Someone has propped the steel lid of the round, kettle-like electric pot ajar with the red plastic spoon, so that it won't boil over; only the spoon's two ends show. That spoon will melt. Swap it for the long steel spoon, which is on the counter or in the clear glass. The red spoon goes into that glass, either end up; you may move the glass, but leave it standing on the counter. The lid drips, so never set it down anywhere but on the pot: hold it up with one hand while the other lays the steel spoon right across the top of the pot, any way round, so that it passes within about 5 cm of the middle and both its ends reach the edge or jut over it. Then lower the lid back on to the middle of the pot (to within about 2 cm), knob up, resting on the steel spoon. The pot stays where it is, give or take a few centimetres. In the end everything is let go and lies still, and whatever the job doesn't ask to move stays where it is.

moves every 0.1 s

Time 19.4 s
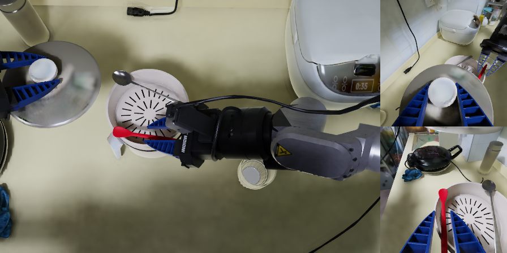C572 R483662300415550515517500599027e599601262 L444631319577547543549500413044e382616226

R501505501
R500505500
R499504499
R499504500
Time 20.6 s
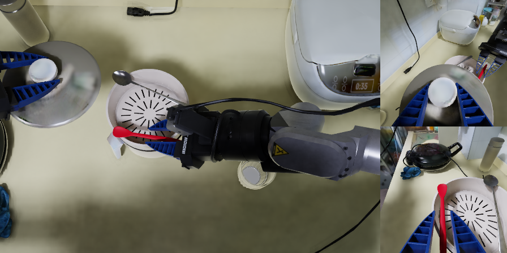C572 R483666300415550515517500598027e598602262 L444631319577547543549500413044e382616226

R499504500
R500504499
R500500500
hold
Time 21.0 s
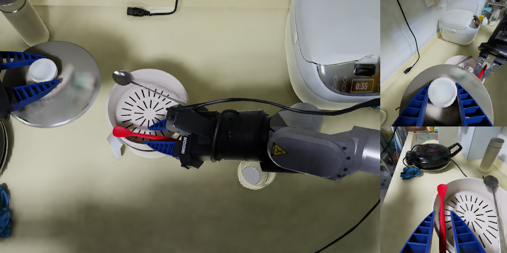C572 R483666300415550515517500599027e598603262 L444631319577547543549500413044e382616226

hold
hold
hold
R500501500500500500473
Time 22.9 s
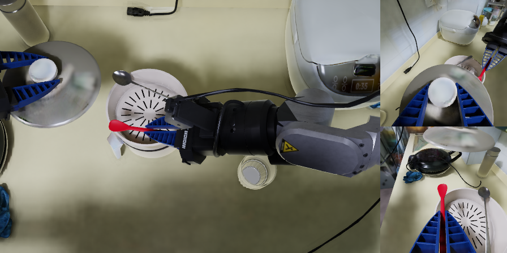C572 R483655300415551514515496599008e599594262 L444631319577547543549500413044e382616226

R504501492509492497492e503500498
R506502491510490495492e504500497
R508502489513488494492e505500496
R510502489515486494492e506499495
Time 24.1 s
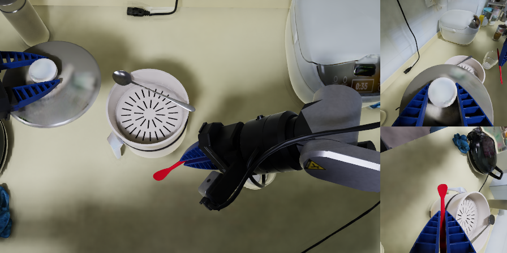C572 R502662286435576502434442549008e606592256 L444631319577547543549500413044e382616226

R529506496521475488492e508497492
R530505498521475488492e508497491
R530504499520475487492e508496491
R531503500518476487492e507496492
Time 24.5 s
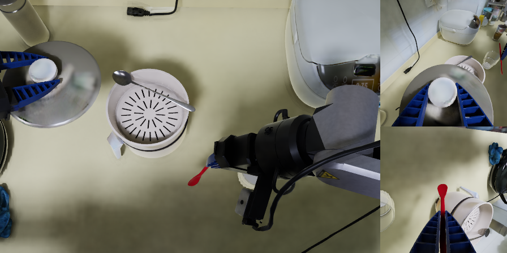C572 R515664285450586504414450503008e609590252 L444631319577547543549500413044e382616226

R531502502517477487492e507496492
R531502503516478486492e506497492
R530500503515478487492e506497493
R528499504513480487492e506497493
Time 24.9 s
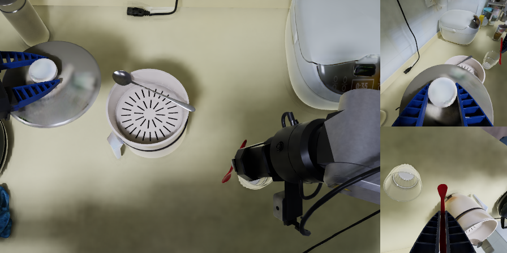C572 R528665287466593511411471465008e611588249 L444631319577547543549500413044e382616226

R528499505511482487492e505498494
R524497505510483489492e504499494
R522496506509486490492e504501494
R519496504507488491492e503504496
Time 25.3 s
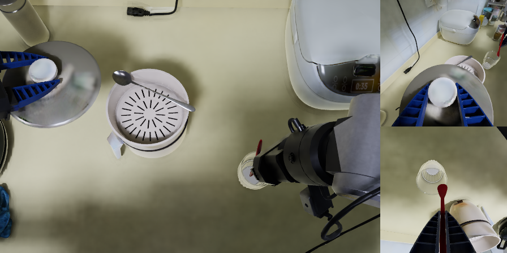C572 R538664288478596517418492443008e613586247 L444631319577547543549500413044e382616226

R514496503505490493492e503506497
R511497503504493495492e502508498
R506498502502496497492e502509499
R502499501e501511500
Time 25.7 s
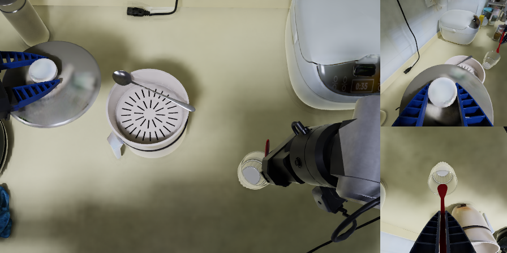C572 R542664289483597519423499436008e613584246 L444631319577547543549500413044e382616226

Re501511501
Re501511500
Re501511500
Re501511500
R500507501e500506502
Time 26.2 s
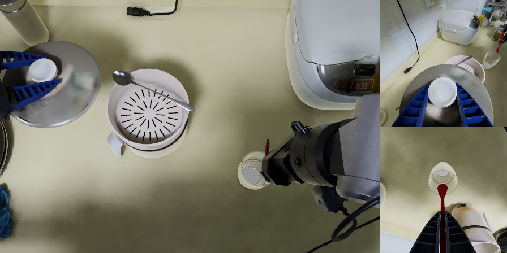C572 R542664289483597520423500436008e613586246 L444631319577547543549500413044e382616226

R500527503e499520504
R501550502e498537504
R500563494e498547501
R500561488e498546496
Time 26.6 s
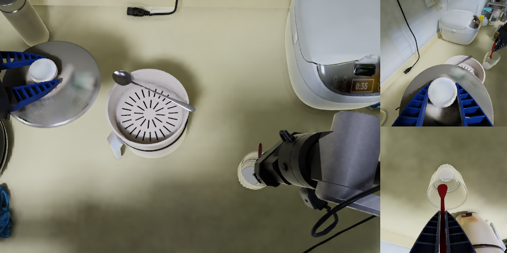C572 R542682291483596521424501435008e613598247 L444631319577547543549500413044e382616226

R499543486e498532495
R500520491e499514497
R500506497
hold
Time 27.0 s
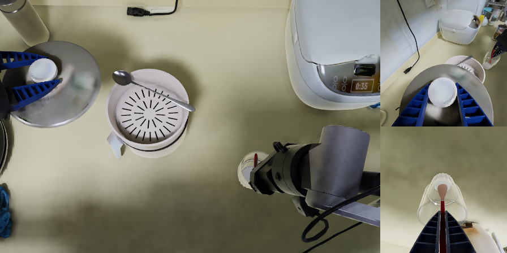C572 R541689289483597520424500436008e612604246 L444631319577547543549500413044e382616226

hold
R500501498
R500501498
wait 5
L503505502499499500490e501502500
L511518505499498502490e503506502
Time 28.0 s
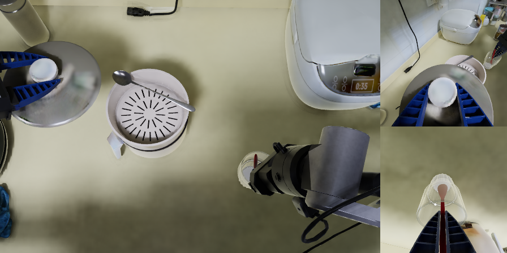C572 R541690288483597519424499436008e612605246 L445633320575548544551500414044e382617226

L524532508500497503490e506512504
L538540508501498503490e508517506
L549540504502500502490e510519508
L558533499505501501490e512520508
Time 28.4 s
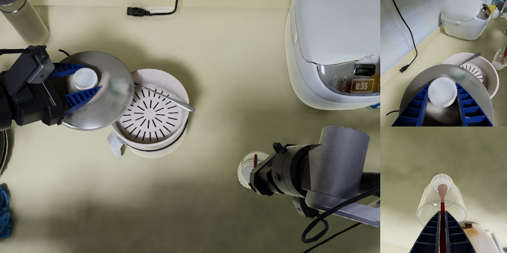C572 R541690288483597519424499436008e612605246 L460648323572550549554504416044e386623228

L563523493507503499490e512520507
L561512487507505497490e512517507
L551504487506505496490e510513505
L534500490505504496490e506508503
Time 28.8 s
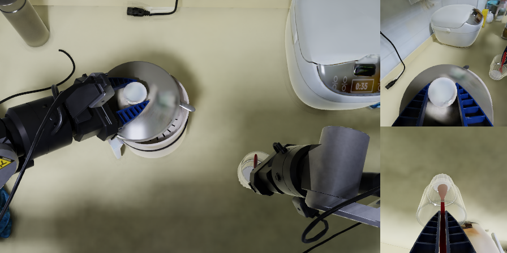C572 R541690288483597519424499436008e612605246 L481653318576543549550510414044e390629230

L515499495502502498490e503503501
L504499499
L502499500
L502498500
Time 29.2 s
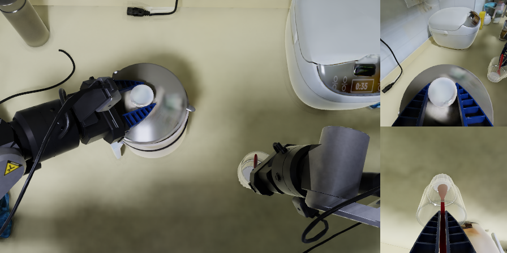C572 R541690288483597519424499436008e612605246 L483653317577542549549510414044e390630230

L501498500
L501498500
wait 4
L500503500
L500506500
L500509500
L499510499
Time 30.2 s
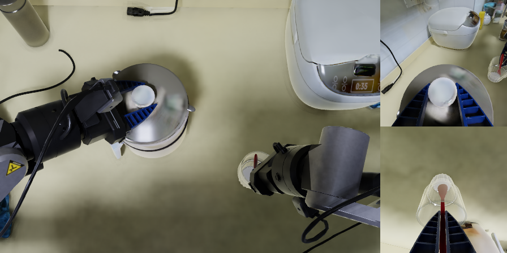C572 R541690288483597519424499436008e612605246 L483655317577541549549511413044e391631230

L499509499
L499506500
L500506500
L499508500
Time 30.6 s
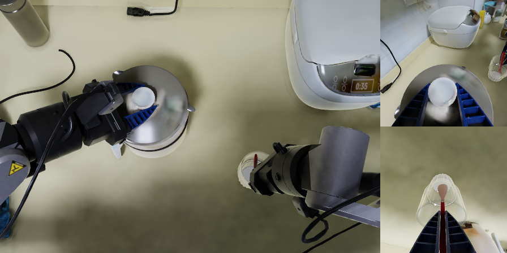C572 R541690288483597519424499436008e612605246 L483657318577541549549511414044e391632230

L499510500
L499510500
L500509499
L499508499
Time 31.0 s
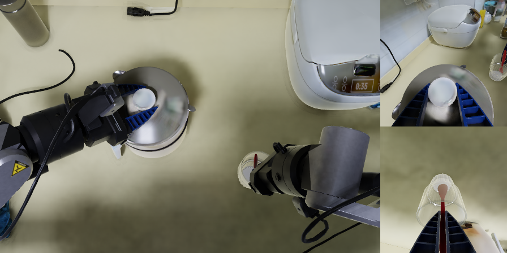C572 R541690288483597519424499436008e612605246 L483659318577541549549511414044e392633229

L499507499
L498507499
L500500500500500500490
hold
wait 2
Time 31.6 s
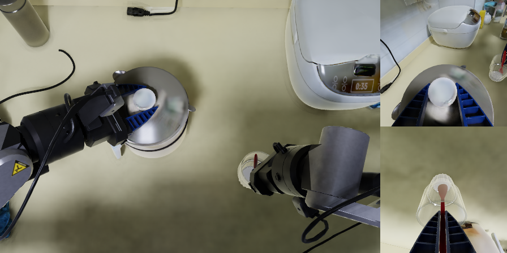C572 R541690288483597519424499436008e612605246 L484659318577540549549511414044e392633229

R500500500500500500514 L500501500500500500524
R500500500500500500514 L500501500500500500524
R500500500500500500512 L500501500500500500521
hold
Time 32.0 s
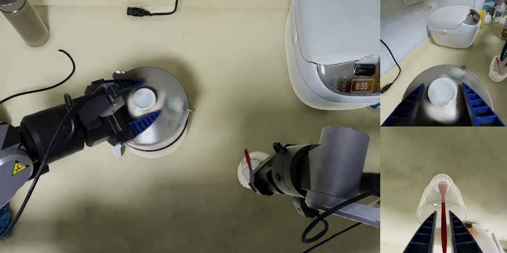C572 R541690288483597519424499436021e612604246 L484658318577540549549511414067e392633229

hold
hold
hold
R500478500 L487487491
R500455500 L475473483
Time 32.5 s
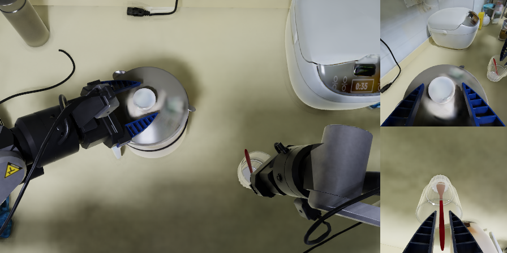C572 R541685287483597517423498436022e613601246 L481655316578540549549510414067e389630227

R500441506 L466464479
R500441507503499500500 L464463477
R500464507503499499500 L477479486
R500486506 L492495496
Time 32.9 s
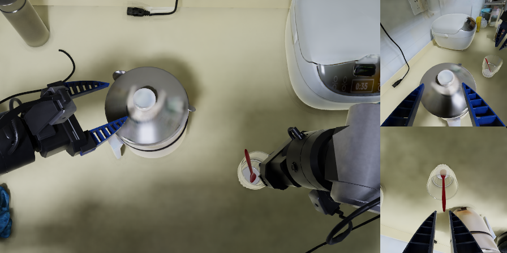C572 R542668288484597519424500435022e613587246 L470643310577540549549511414067e382620218

R499498501 L500501498
hold
hold
hold
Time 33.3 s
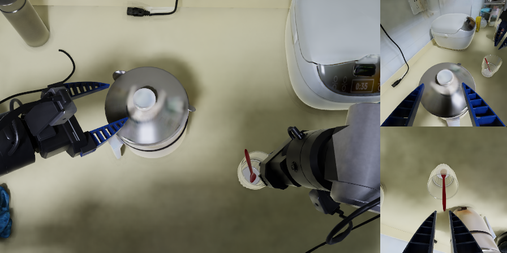C572 R542667289484597520424500435022e613587247 L470643309577540549549511414067e382620218

hold
hold
hold
hold
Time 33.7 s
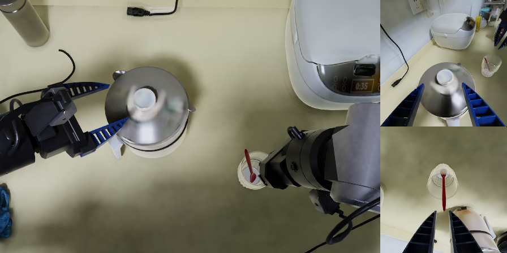C572 R542667289484597520424500435022e613587247 L470644309577540549549511414067e382620218

hold
hold
hold
hold
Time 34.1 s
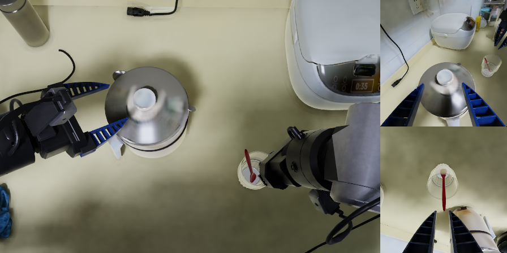C572 R541667289484597520424500435022e613587247 L470644309577540549549511414067e382620218

done
